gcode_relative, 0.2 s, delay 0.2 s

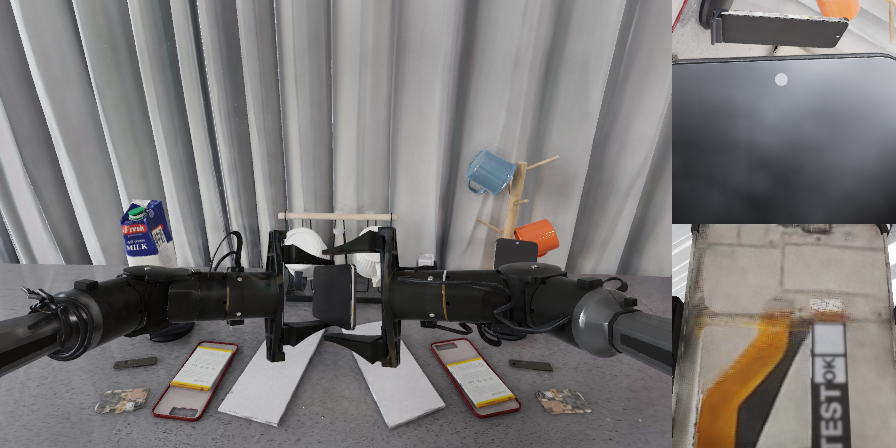R 424 -11 202, 33 92 -20, -49 -2 -87, 100. L 456 14 184, 41 -88 -24, 50 0 87, 73. Camera 5 -8 476, 92 0 -39, 0 -100 0

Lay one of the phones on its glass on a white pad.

T1 G91 G1 X0.1 Y0.0 Z0.4
T2 G91 G1 X0.0 Y0.0 Z0.0 A0.0 B0.0 C0.0 S60.9
